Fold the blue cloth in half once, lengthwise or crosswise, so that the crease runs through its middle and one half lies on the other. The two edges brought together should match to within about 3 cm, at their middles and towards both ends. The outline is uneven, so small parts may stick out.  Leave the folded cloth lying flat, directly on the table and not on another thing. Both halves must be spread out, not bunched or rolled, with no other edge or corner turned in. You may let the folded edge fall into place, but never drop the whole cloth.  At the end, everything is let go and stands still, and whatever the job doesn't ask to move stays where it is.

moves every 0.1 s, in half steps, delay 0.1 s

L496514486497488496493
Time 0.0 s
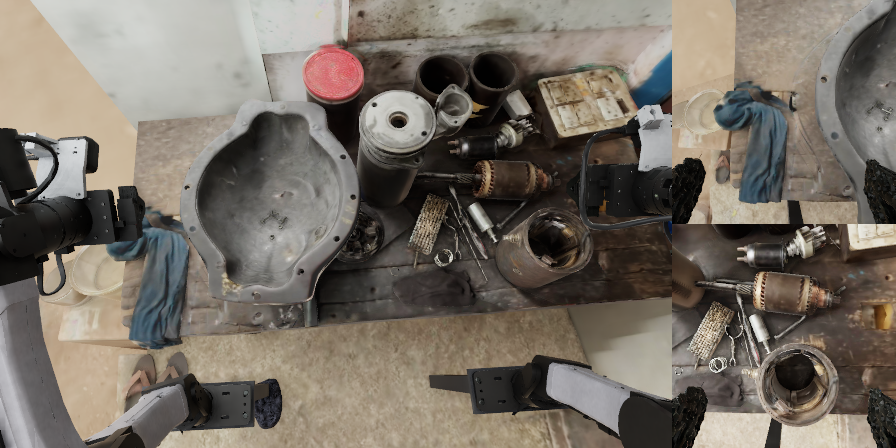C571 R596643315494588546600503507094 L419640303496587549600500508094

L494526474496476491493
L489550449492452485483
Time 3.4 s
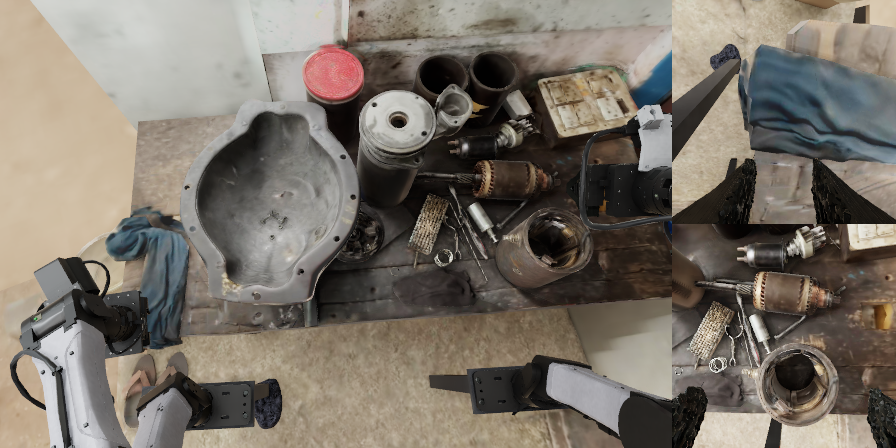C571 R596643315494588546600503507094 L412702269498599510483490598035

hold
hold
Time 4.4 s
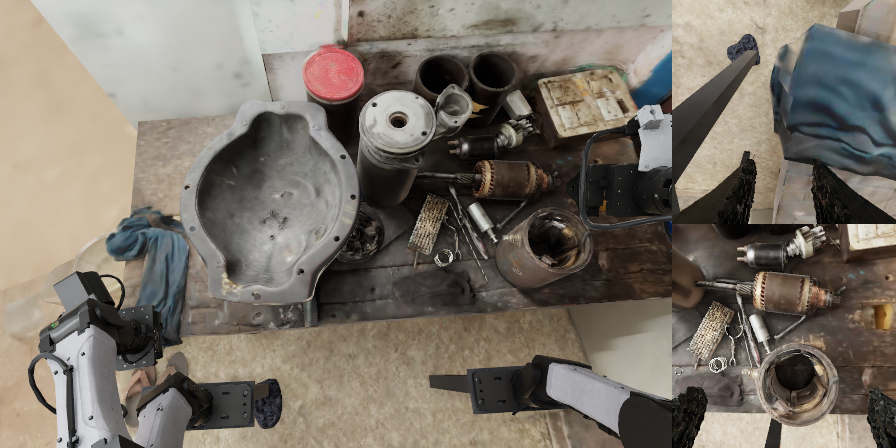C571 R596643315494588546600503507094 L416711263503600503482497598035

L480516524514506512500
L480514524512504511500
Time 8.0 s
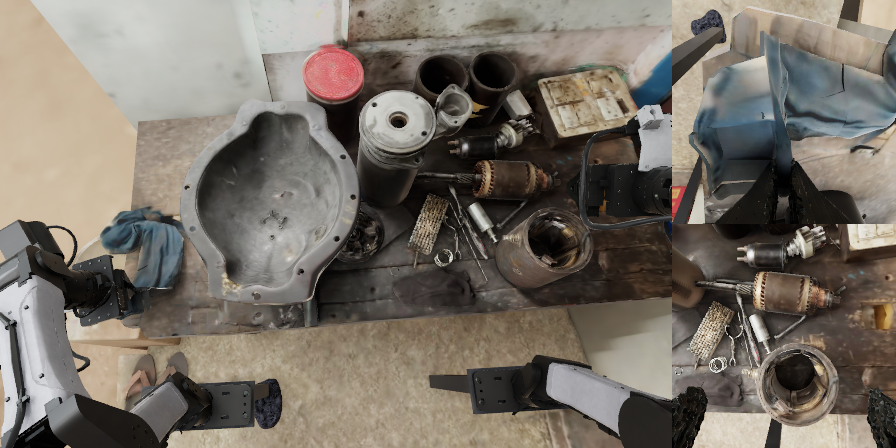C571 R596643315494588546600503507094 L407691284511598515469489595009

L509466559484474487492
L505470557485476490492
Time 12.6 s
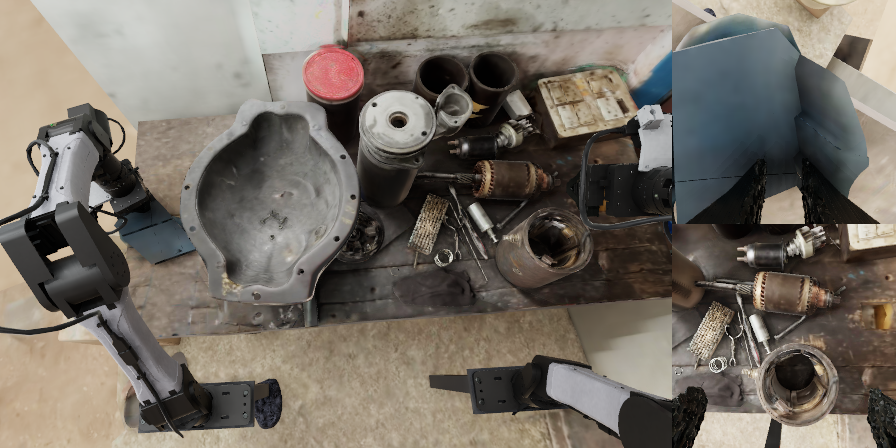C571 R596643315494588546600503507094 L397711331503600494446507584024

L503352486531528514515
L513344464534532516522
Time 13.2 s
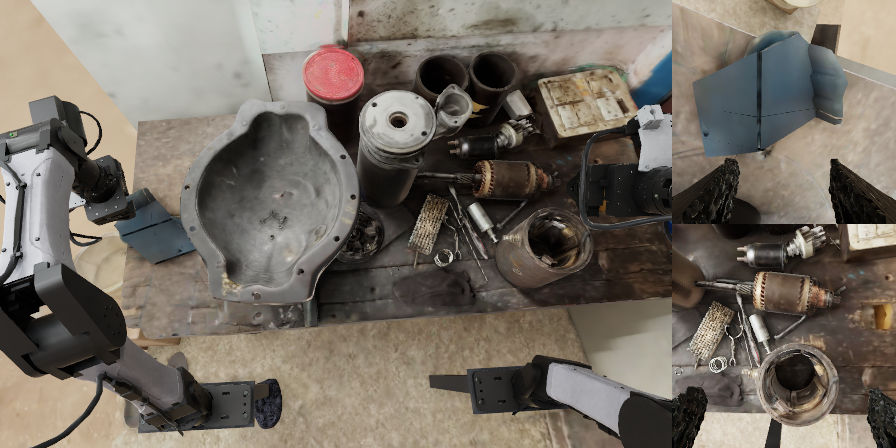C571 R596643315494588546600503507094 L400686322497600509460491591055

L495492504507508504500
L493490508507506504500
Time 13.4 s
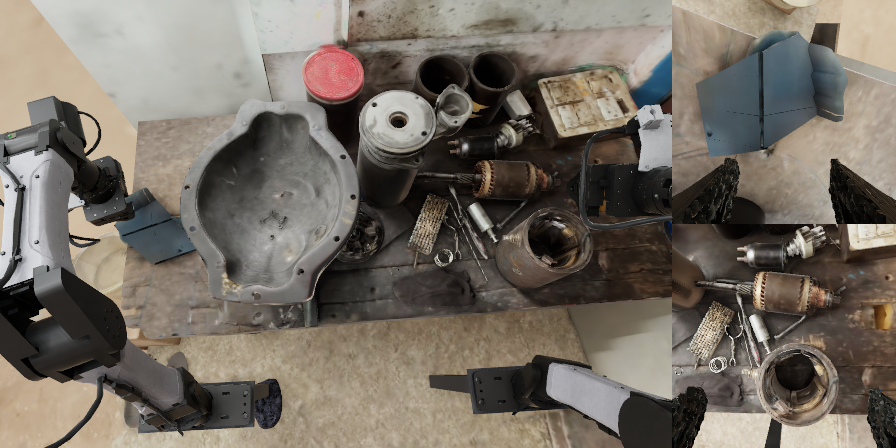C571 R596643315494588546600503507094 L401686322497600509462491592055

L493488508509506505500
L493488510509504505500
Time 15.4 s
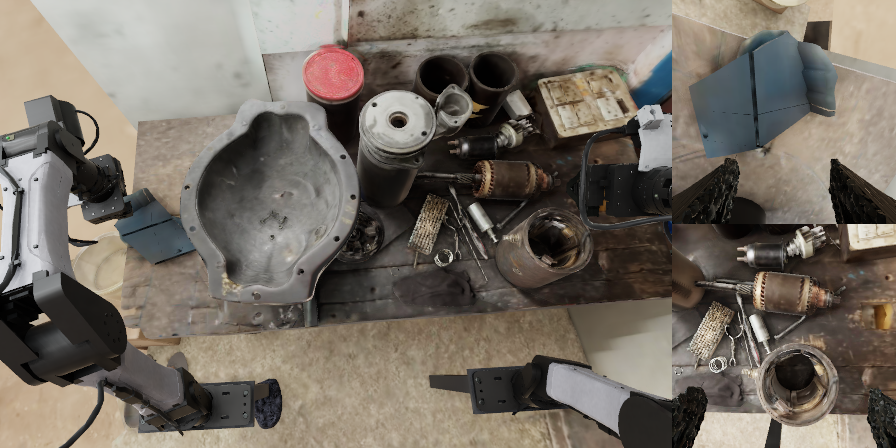C571 R596643315494588546600503507094 L400684323496599512466487593055

hold
hold
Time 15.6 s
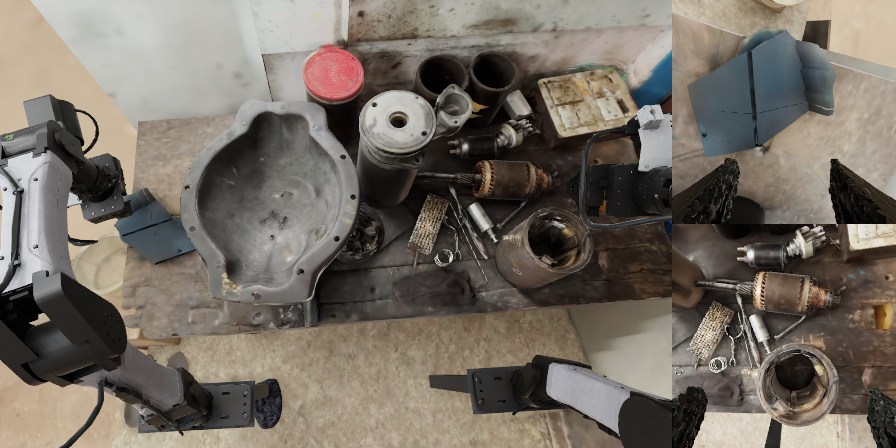C571 R596643315494588546600503507094 L400684323496599513466487593055

done
